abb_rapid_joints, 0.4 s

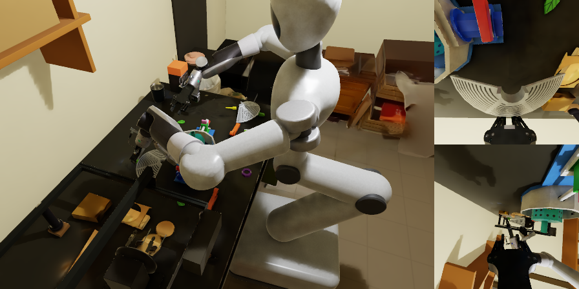R joints 81 47 -102 -71 -119 7 -43, 538 -87 173, 24 84 -49, -97 19 -15, 33. L joints -75 32 86 -65 62 -41 -44, 614 196 100, 45 -2 -89, 4 100 -1, 14. Camera 44 879 976, 21 -69 -69, -96 -29 0
T_ROB_R: MoveAbsJ [80.6,46.8,-101.6,-71.2,-119.5,6.7,-43.3], vmax, fine, tool0;
T_ROB_R: g_MoveTo 32.6;
T_ROB_L: MoveAbsJ [-75.4,31.5,85.8,-64.6,62.0,-41.0,-44.2], vmax, fine, tool0;
T_ROB_L: g_MoveTo 14.0;

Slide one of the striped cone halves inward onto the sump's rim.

T_ROB_R: g_MoveTo 32.5;
T_ROB_L: MoveAbsJ [-75.3,33.7,77.2,-76.2,49.2,-36.7,-60.5], vmax, fine, tool0;
T_ROB_L: g_MoveTo 0.0;
